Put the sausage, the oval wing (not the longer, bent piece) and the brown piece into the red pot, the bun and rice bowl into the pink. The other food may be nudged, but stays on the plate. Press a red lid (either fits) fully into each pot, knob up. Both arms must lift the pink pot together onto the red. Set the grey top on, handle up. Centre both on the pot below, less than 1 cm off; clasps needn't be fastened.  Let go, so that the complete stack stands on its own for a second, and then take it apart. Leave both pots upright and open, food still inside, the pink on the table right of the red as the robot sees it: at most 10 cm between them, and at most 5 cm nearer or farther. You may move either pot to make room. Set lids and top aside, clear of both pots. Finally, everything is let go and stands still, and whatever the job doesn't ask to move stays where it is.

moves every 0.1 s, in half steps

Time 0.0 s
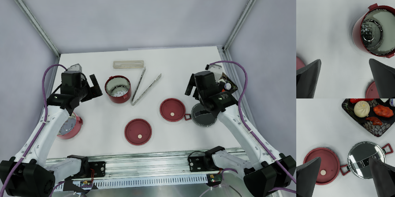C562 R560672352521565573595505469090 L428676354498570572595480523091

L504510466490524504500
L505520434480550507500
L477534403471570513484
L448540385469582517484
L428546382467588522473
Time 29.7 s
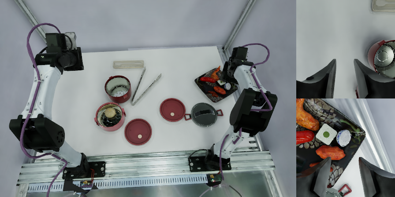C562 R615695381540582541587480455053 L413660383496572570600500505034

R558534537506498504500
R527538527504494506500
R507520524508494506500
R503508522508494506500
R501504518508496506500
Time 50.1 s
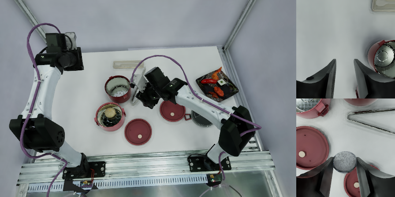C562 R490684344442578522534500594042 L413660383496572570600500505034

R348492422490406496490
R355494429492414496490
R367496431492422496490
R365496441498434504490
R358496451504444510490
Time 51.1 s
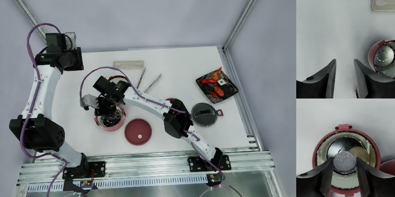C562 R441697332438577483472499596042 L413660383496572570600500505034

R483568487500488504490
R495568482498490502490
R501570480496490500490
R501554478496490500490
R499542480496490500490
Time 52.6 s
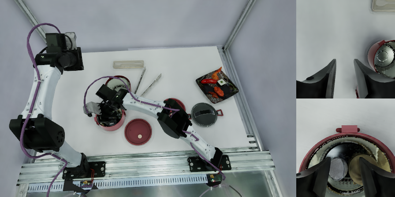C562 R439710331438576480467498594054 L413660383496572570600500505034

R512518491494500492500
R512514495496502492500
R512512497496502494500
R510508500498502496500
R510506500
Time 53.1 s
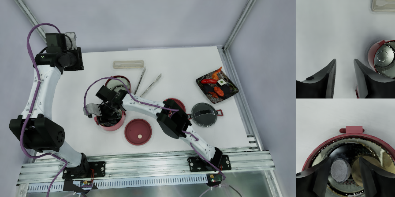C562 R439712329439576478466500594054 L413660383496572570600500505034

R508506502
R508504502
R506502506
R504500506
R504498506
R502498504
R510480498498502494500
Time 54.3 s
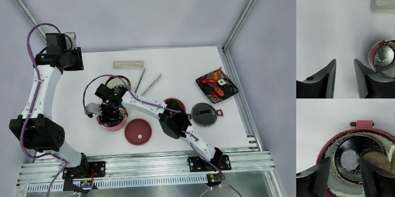C562 R446707327449582476470509595054 L413660383496572570600500505034

R482346539517516529500
R499340556518526531500
R539352572519544527500
R568362579519558525500
R594380579521572523500 L498500500500498500500
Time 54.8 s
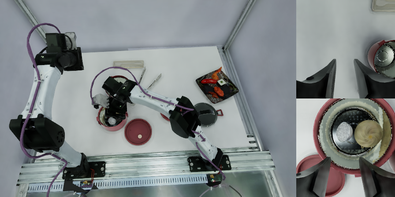C562 R460699333451586489493509599054 L413660383496572570600500505034

R598394583523580523500
R604410583525586521500 L515496489
R608418591525590521500 L533492478504500500500
R611424596525592521500 L571512439500512500500
R615426598525592519500 L605532405496526498500
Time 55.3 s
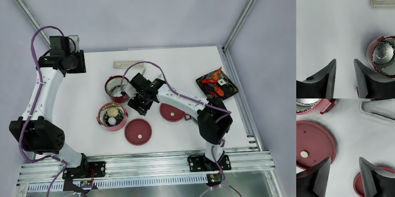C562 R493699341463592515546504588054 L418663378498574568600501503034

R613426600527590519500 L624540382494538498500
R611428598527586519500 L626542382496544498500
R603432597529574519500 L624548388494548500500
R597436599529562519500 L626556390492552500500
R579440594531544522500 L625560392492554502500
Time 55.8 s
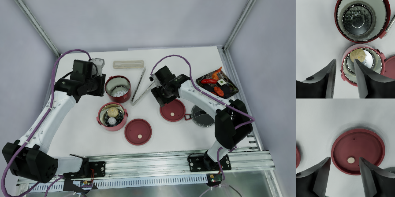C562 R521698352480593531584500555054 L443674354516579560597500474034

R564446587531530520500 L626562390492554502500
R537452572531516520500 L628562388492556502500
R515454561531508518500 L630560388492556502500
R489448554533500518500 L631560392494554502500
R475440551533496518500 L633560394496552500500
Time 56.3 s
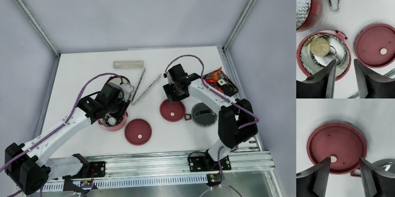C562 R534702355486594531591500542054 L469686331534583544579500438034

R469432555535494518500 L625568400498544500500
R469430555535494518500 L619580408496538500500
R469432555535494518500 L584594426496526504500
R469432553535494518500 L555598443494516506500
R471436551533494518500 L522582465496506506500
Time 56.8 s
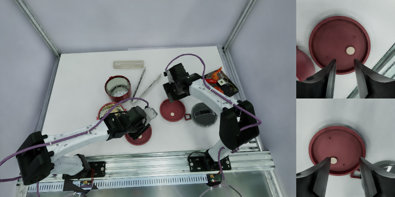C562 R533699357483591537591500542054 L487703312540587529560499420034

R476450543525494513500 L505564482498500506500
R482470533518496509500 L500538492
R485486523510498506500 L502520496
R489496513 L502510498
R494498506 L500510496
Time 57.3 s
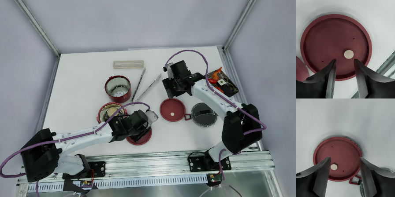C562 R530693362478586546590499544054 L488708312540587530560500420034

R496502502 L498512494
R498504500 L496512494
R500506498 L496512494
R500506498 L494508496
R500508496 L496504498
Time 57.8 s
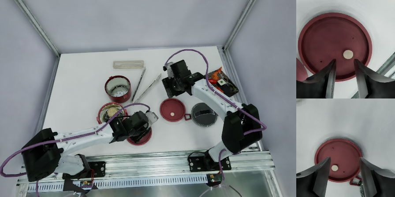C562 R530693362477586546590500544054 L487709311539587529561500420034

R502508496
R502508496
R502508498
R502508496
R502506496
R502504496
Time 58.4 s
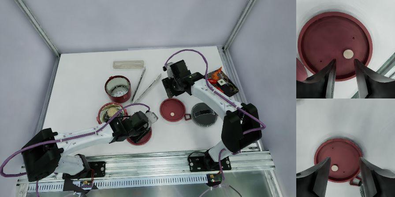C562 R530694362478586546590500544054 L487709311538588529561500421034

R502502496
R502502496
R502502496
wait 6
L510512498500500496500
L518526497502500494500
L514536495
L508540496500500500500
L504530500
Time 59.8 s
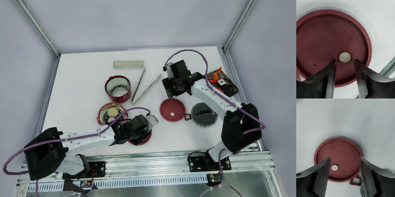C562 R530694362478586545590500544054 L488714309539587529560500420034

L504520504
L504510504
L504508504
L502506502
L502506502
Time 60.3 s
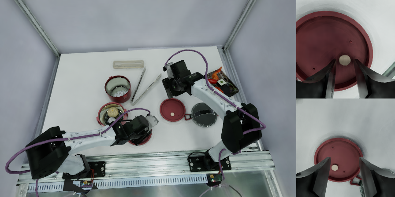C562 R530694362478586545590500544054 L488716310540587530560500420034

L500506502
L500506502
L500506500
hold
hold
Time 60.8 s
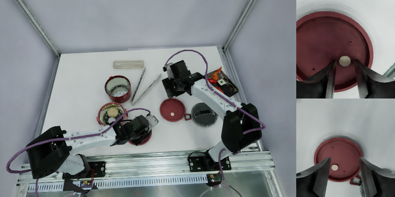C562 R530694362478586545590500544054 L488716310540587530560500420034

hold
L498502500498500502466
L498502500498500502466
L496502500498500504479
L496502498498500504481
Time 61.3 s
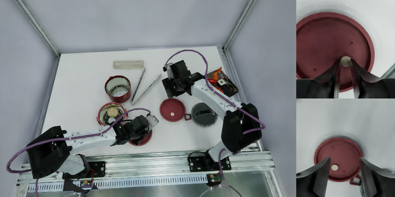C562 R530694362478586545590500544054 L489716310540587530560500420020

L496502498498500504481
L496502500498500502481
L496502500
hold
L498502498
L498502498
L498502496
L498502498
L498502498
L496502498
L483488489494500510490
L467472478489502517490
L461442476489502519490
L465412478489504517490
L475370489496508506490
L486338499500512496490
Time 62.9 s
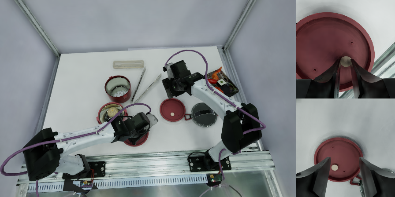C562 R530694362478586545590500544054 L484706308531592525560501420020

L483328511502516490490
L471332521505518488490
L444370533505520488490
L424402538507524488490
L396452545506522490490
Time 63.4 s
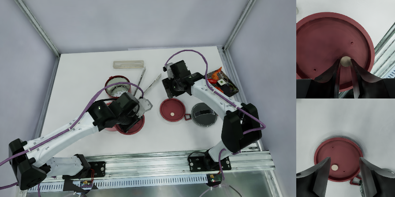C562 R530694362478586545590500544054 L477682316538589526556500417020

L383484550508520490490
L383510550508516490490
L388534545508514494490
L414544534506514494490
L436548529506512492490
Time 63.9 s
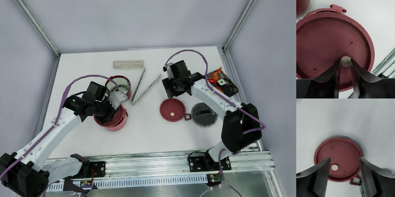C562 R530694362478586545590500544054 L452688326537589526559500419020

L467538516506512490490
L488530507506512490490
L506512504506512490490
L512500507506510490490
L512492509508508490490
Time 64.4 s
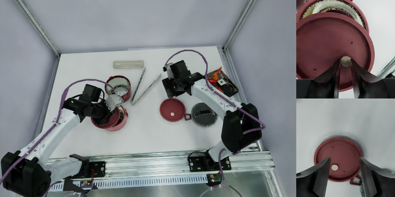C562 R530694362478586545590500544054 L448694326537590524557499418020

L510490506506506490490
L510490506506504492490
L508490504506504492490
L508492504506504492490
L506492502504504494490
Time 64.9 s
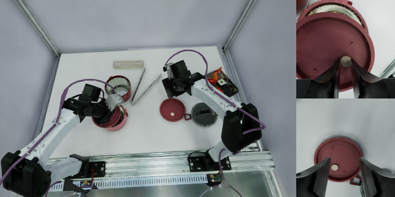C562 R530694362478586545590500544054 L449694327540588525555499417020

L502494500
L502494500
hold
hold
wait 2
L509502510506498498490
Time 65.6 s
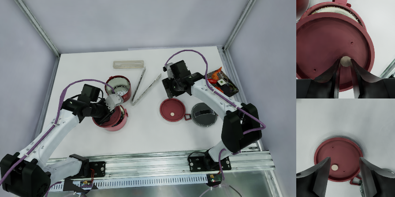C562 R530694362478586545590500544054 L449693327542587526554499416020

L521506523514496497490
L525510521512498497490
L525514517508498498490
L517510513
L511512511
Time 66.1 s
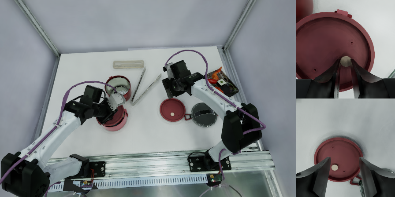C562 R530694362478586545590500544054 L453694330545584531553502416020

L504514506
L502514504498496504490
L500512502496496504490
L498512502496496504490
L498512502496496504490
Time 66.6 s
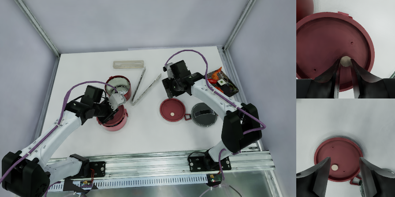C562 R530694362478586545590500544054 L453694330545584531554502416020

L500510502498496504490
L500508500
L500504500
hold
hold
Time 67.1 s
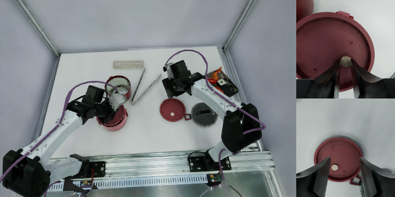C562 R530694362478586545590500544054 L453695330543585531555502417020

hold
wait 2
L500506500498500500490
L500510500496500502490
L500518498492500502490
L500520498490500504490
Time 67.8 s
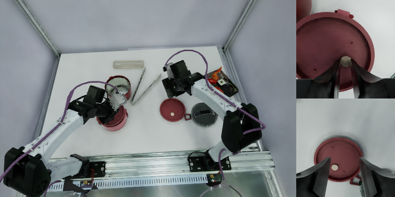C562 R530694362478586545590500544054 L453697330542586529555501417020

L498520498492500504490
L500518498492500504490
L500514498494500502490
L500514498494500502490
L498512498494500502490
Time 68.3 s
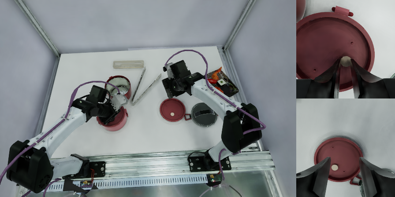C562 R530694362478586545590500544054 L453701330540588525555498417020

L498510498
L498506498
L498504496
L498504494
L498504494
L498504494
L498504494
L498504494
L498504494
L498504494
L498504494
L498504494
L498504494
L500504494
L500504494
L498504494
L498502496
L498502496
L500502494
L500502494
L500502496
L498502496
L498502496
L500502496
L500502496
hold
L500500498498500500515
L500500498498500500515
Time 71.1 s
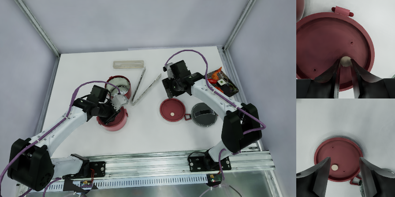C562 R530694362478586545590500544054 L453702329541588523555497416026

L500500498498500500514
L496502506
L494502506
L494502506
L496500506
L490504496498498506500
L485508483492498508500
L485484485492498508500
L485460485492496508500
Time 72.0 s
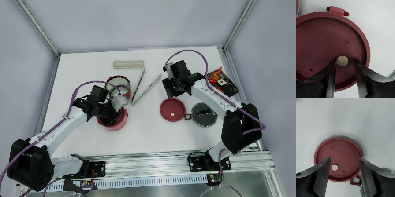C562 R530694362478586545590500544054 L453701327541589520554494416033

L482430505494486508500
L484402539504474506500
L477388607514448507500
L460394652517426511500
L447414682513410513500
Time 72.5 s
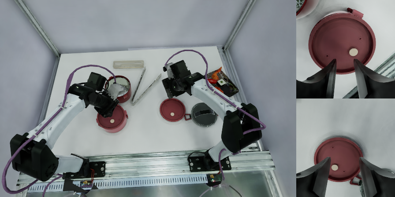C562 R530694362478586545590500544054 L450689336532593521572491431033

L439430691511402515500
L444438701517406511500
L448440712524412509500
L457464684526432507505
L460486656526446505505
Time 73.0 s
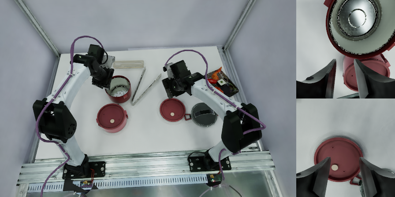C562 R530694362478586545590500544054 L443687369513594530596496473036

L467504595520466505500
L475504563518478505500
L481480551522486505500
L486470549526490503500
L486468547524492505500
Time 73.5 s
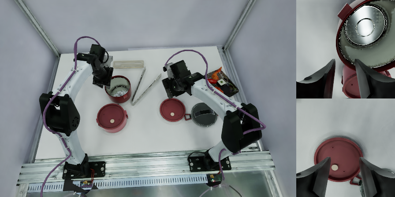C562 R530694362478586545590500544054 L441692373509595528598496482038

L486468547524494505500
L486470545524494505500
L486470545524494505500
L488470541522494503500
L490472534518496501500
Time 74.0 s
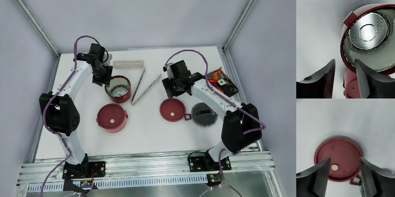C562 R530694362478586545590500544054 L440691376507594533599499484038

L495474524514498501500
L499476516510500498500
L502478510508500498500
L504484502
L502490498
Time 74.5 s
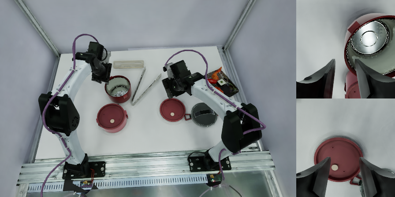C562 R530694362478586545590500544054 L439689379506592538599500485038

L502490496
L502492496
L502496496
L502500496
L502504496
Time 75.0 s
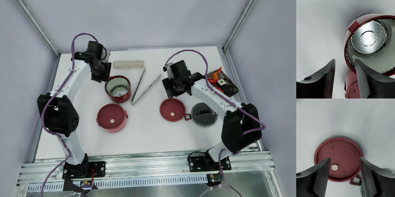C562 R530694362478586545590500544054 L439688379506592539599500485038

L502504496
L500504496
L500504496
L500504496
L500504496
L500504496
L500504498
L504522506502500500500
L507540516504500500500
L506558510
L504566502498500500500
L502556500
L504538502
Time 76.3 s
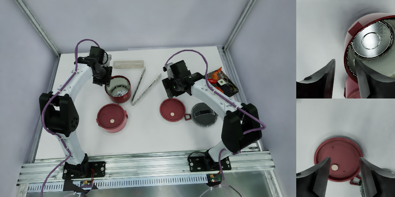C562 R530694362478586545590500544054 L439695378506592539599500485038

L506526506
L504522502
L504518502
L504518500
L504518498
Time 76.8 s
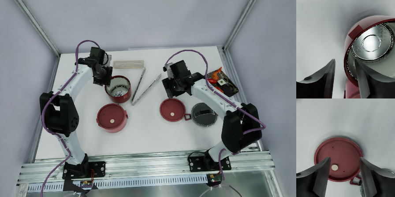C562 R530694362478586545590500544054 L439696379506591540599500485038

L504516498
L502516498
L502512500
L500508502
L500508500
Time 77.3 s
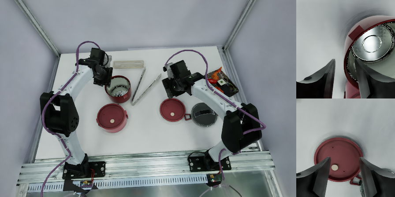C562 R530694362478586545590500544054 L439697379506591540599500485038

L500508500
L500506500
L500506498
L500506498
L500506498
L500506498
L500506498
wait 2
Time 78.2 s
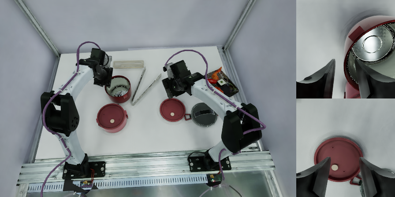C562 R530694362478586545590500544054 L439698379506592539599500485038

hold
hold
L500500500498500500462
L500500500498500500462
L500500500498500500476
L498498500498500502492
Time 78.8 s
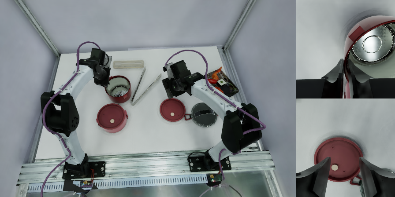C562 R530694362478586545590500544054 L439698379506592539599500485009

L498498500498500502492
L500498500498500502492
hold
hold
hold
hold
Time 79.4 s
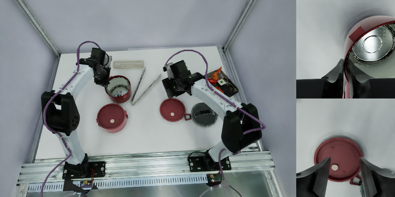C562 R530694362478586545590500544054 L439698379506592538599499486009

hold
L495478478490502502492
L492458456482502503492
L494416454482500503492
L498382462488500501492
L513352479502498498492
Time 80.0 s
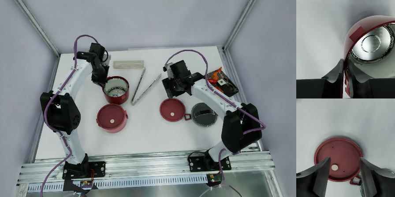C562 R530694362478586545590500544054 L438688375502595530599502486009

L523342479508498496492
L546354464512496495492
L562368453514494493492
L584402428512494493492
L595420411512494491492
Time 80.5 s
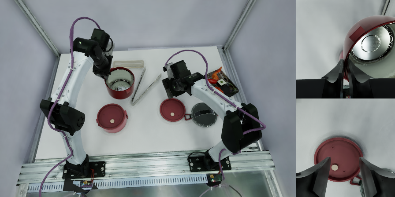C562 R530694362478586545590500544054 L449667369503594535599503484009

L597440395514494491492
L596452387517492489492
L592472386517490487492
L593486398519488485492
L598506413519488483492
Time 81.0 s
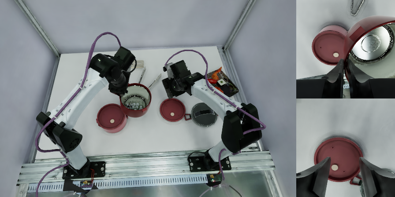C562 R530694362478586545590500544054 L469666344503594533598504480009

L604514421521490479492
L608528429521492477492
L607538435521494473492
L591556446519494475492
L574572458517494477492
